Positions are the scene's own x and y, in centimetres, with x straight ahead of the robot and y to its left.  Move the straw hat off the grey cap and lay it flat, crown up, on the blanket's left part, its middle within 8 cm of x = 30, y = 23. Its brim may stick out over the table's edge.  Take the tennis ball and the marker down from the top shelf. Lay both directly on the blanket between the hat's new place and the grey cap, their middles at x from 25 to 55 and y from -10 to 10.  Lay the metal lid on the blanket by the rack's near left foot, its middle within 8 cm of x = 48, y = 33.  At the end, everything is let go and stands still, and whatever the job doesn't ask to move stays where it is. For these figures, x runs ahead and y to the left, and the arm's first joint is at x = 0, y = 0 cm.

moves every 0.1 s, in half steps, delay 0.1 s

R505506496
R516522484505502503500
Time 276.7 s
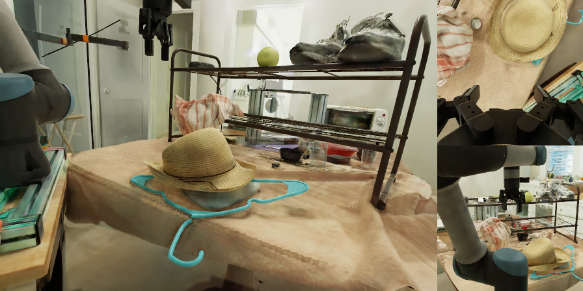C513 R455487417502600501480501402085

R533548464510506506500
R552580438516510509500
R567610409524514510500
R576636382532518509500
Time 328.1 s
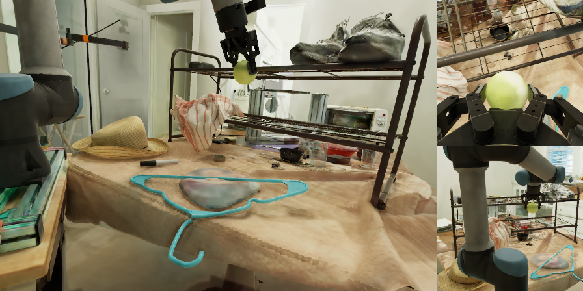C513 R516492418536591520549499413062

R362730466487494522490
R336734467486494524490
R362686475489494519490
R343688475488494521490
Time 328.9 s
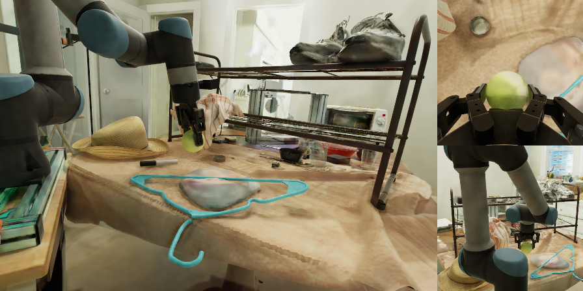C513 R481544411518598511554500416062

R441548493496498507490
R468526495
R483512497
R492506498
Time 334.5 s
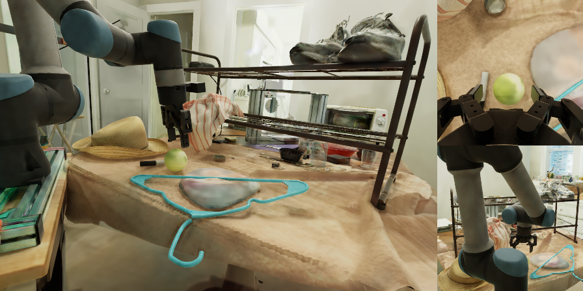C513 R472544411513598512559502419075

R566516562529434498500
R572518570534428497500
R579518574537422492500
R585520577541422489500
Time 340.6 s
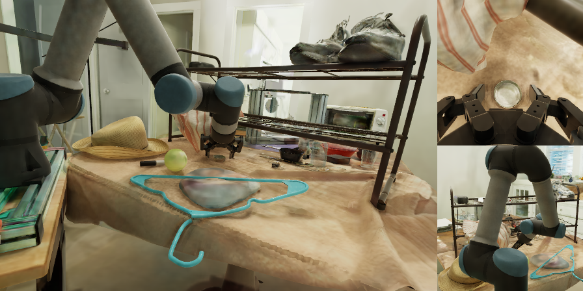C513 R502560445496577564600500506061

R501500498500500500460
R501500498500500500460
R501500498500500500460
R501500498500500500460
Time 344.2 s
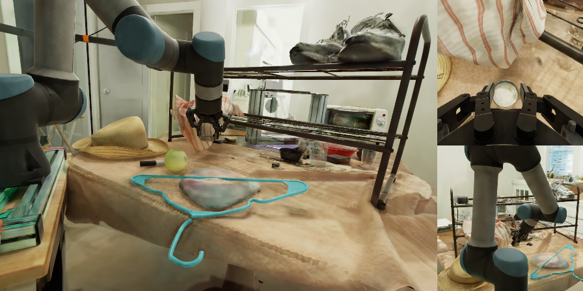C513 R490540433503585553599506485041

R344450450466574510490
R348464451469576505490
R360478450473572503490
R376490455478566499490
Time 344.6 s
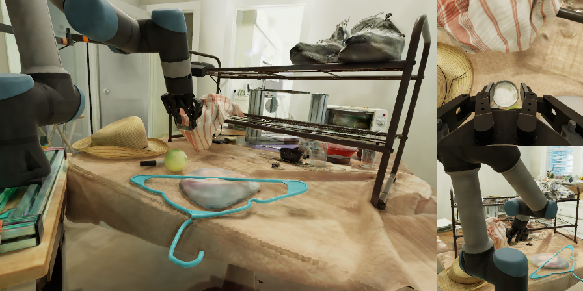C513 R474533428511591539591507459041

R398498461482556499490
R425502470488542497490
R451504481494528499490
R469506489496516500490
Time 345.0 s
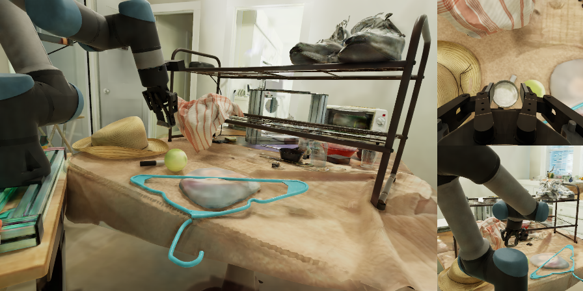C513 R460531422521594526576501435041

R481506496497508501490
R489506498
R493506500
R495506501
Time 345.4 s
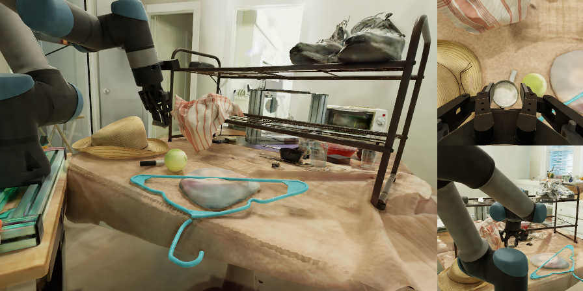C513 R458531421523594523573499431041

R495506501
R497504501
hold
hold
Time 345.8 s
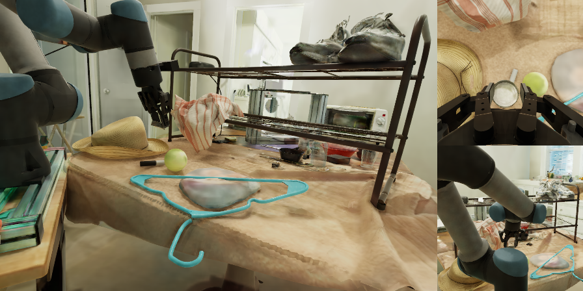C513 R457532421522595523572500431041

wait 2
R501500505
R502500517
R499500537499502502490
R498502563498504503490
R494502589496506502490
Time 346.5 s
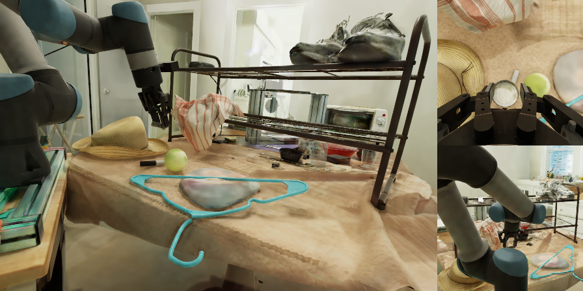C513 R457532422522595523572500431041

R489504618496508502490
R481508644496510500490
R467512666497512498490
R454516686499512495490
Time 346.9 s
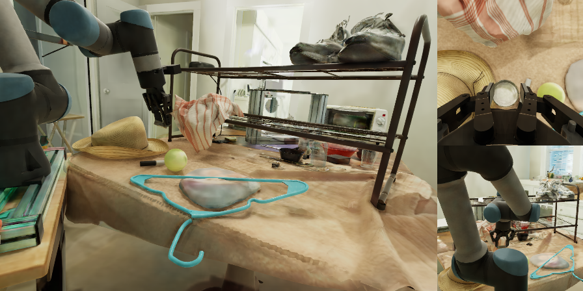C513 R455533433521595521571500429041

R436520697501512494490
R419524701505512491490
R406526696508512491490
R397526683510512492490
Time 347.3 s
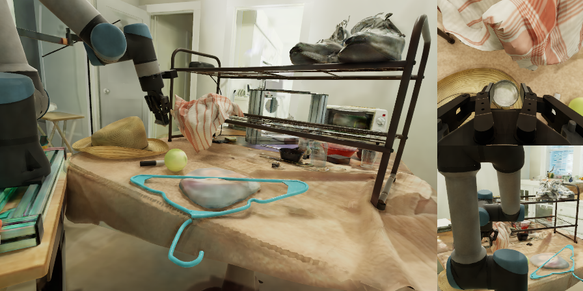C513 R450535455523595519567498426041

R396524662511510493490
R406522633510508494490
R426516598507506495490
R451510564506504497490
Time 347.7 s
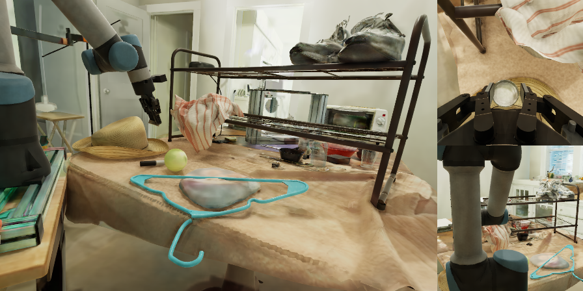C513 R436539477528594522563499423041

R472504537
R486500520
R496498511
R500496507
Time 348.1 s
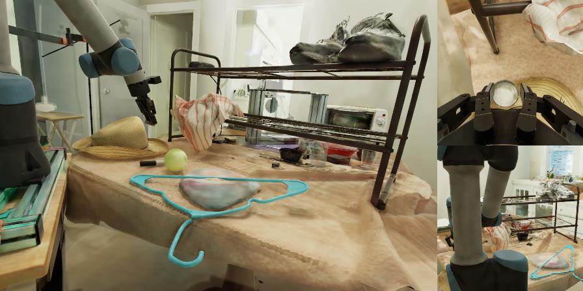C513 R431540483529593523562500422041

R501496505
R502496504
R501498503
R502498501
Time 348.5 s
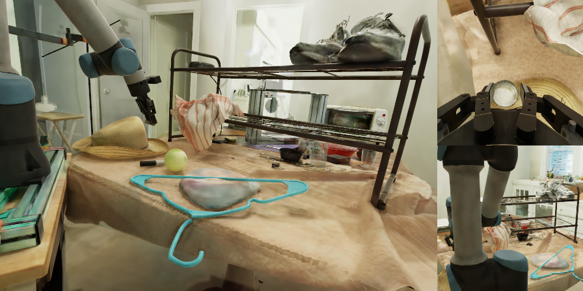C513 R431540484529593523562500422041

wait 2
R502508508
R506516517501500498490
R508522526502498497490
R510528531
R507524527
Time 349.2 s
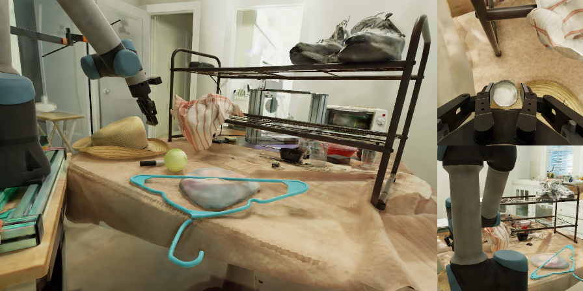C513 R432541486530592524562500422041

R507524527502498497490
R509526528503498495490
R510528531503498495490
R510530534505498496490
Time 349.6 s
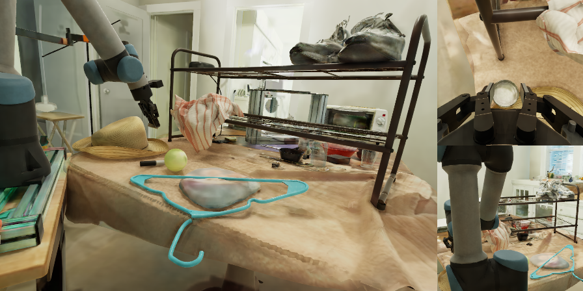C513 R433544489531592525563500422041

R507526527
R506526525
R507526520502500497490
R507528520
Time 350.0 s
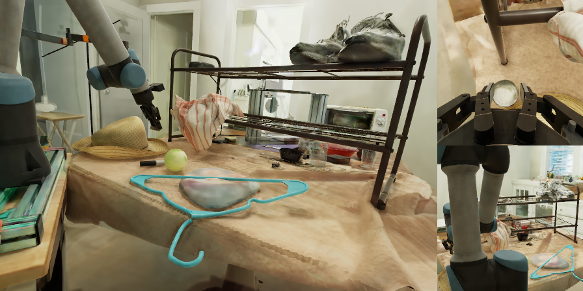C513 R434547493532591527564500423041

R508528518502498497490
R506526517
R507524516504498498490
R505520515
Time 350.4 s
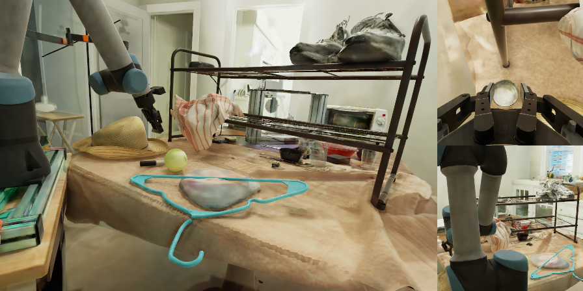C513 R435550495533590527564500423041

R505520512
R504518509
R502518508501498498490
R501516505
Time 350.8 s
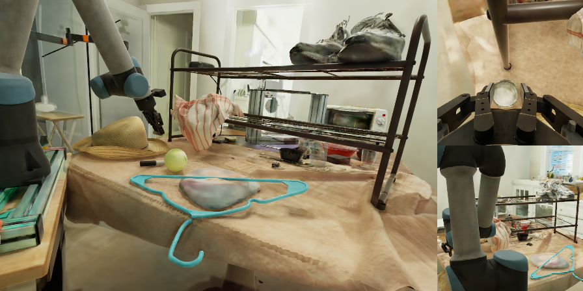C513 R436552496534590528564500423041

R501516505
R501514505
R502514504501500498490
R502512504
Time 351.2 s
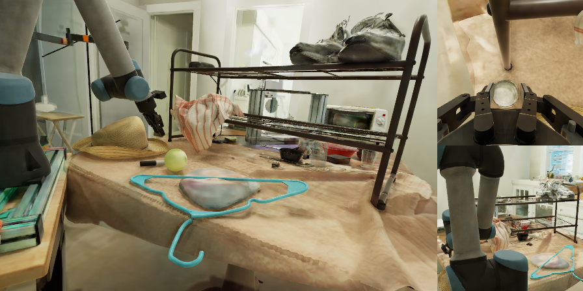C513 R436554497534589529564500423041

R502512504
R501510503
R501510503501498498490
R501510503
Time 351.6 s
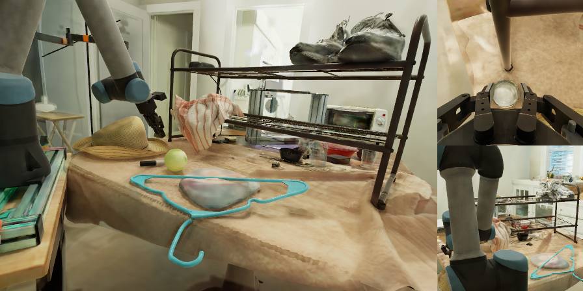C513 R437556498535589529564500423041

R501508503
R501510503
R500510500
R500510500
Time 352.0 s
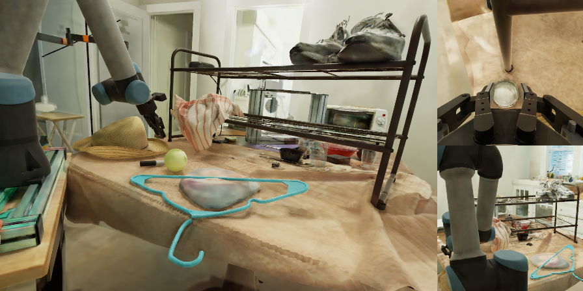C513 R437556498535589530565500424041

R499510502
R501510503
R501508503
R499506502
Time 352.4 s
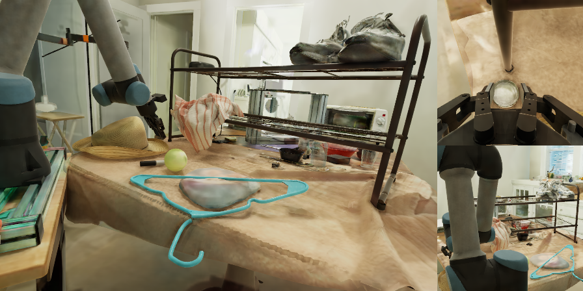C513 R437558498535589530565500424041

R500504500
hold
hold
R498500499501500498529
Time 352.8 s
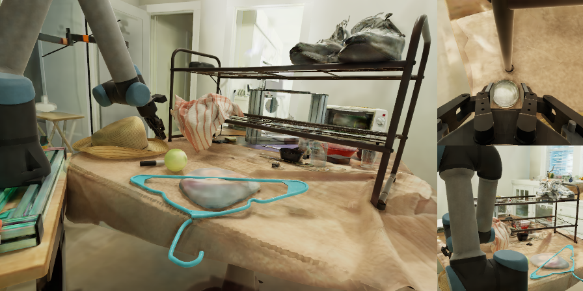C513 R437558498535589530565500424041

R498500499501500498529
R498498499501500498529
R498498499500500500529
R499498497500500500522
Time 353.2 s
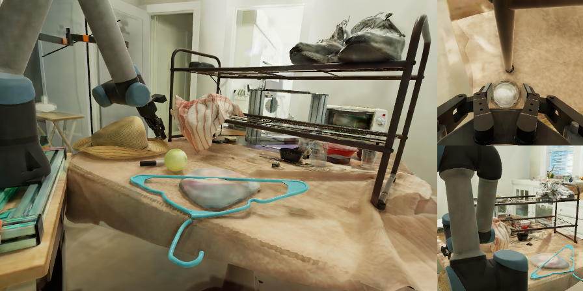C513 R437558499536588530565500424055

R499498497500500500507
R496486495
R494474494
R492462493
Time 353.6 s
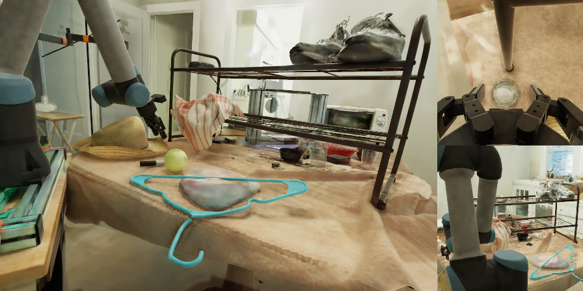C513 R437558498536588530565500424070

R490456494
R488452493
R488450493
R487450490
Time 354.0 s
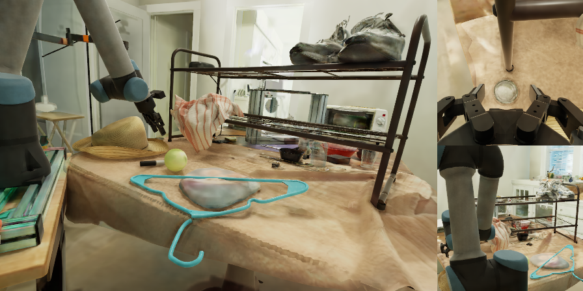C513 R436554498536588530565500424070

R489454491
R489454491
R489454491
R489452491
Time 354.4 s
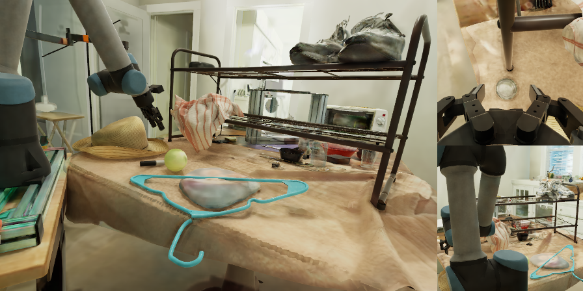C513 R435548497536588530565500424070

R489450491
R489450491
R488448493
R488448493
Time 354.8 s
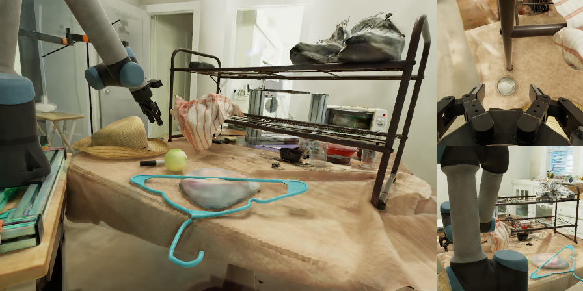C513 R433543495536588530565500424070

R488446493
R491458495
R495468497
R498480499
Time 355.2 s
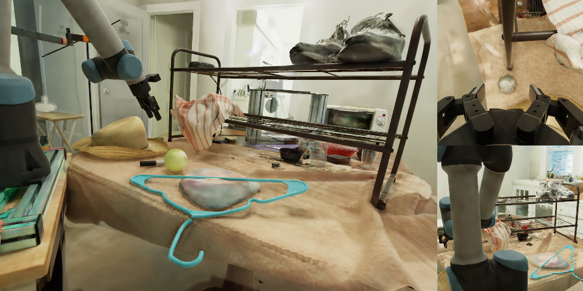C513 R432537494535588530565500424070

R500486500
R502490501
R501492503
R501494503
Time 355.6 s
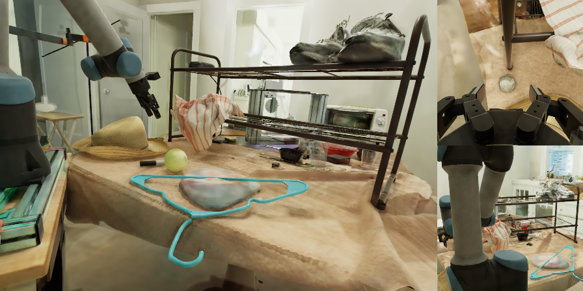C513 R431536494535588530565500424070

R501496503
hold
hold
hold
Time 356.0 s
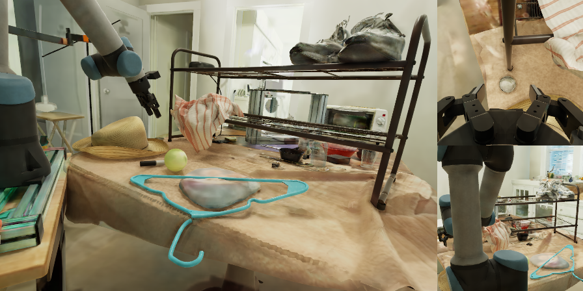C513 R431535494536588530565500424070

hold
hold
hold
hold
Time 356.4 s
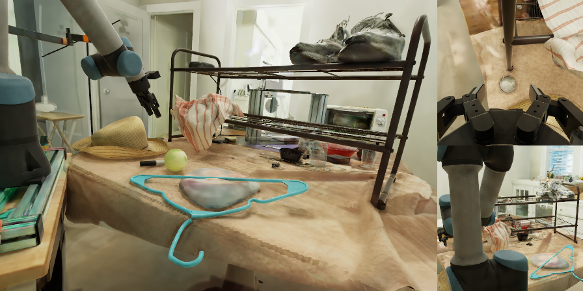C513 R431535494536588531565500424070

hold
hold
hold
hold
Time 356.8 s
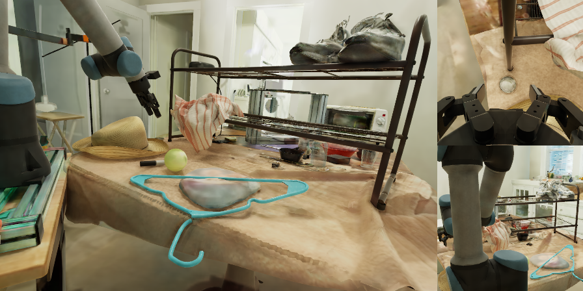C513 R431535494536588531565500424070

hold
hold
hold
hold
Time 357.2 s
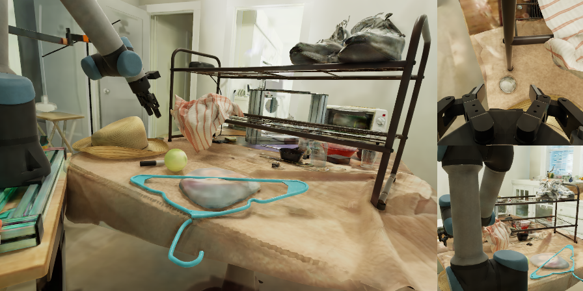C513 R431535495536588531565500424070

done
